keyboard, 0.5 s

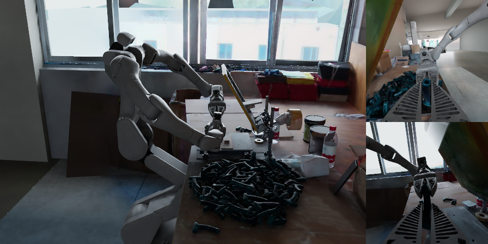R 177 648 1759, 11 12 99, 99 9 -12, 18. L 181 616 1786, -9 12 -99, -99 8 11, 19. Base. Camera 809, 0 34 94, 100 0 0

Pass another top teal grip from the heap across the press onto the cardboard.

R> r1 z14 L> r1 x10
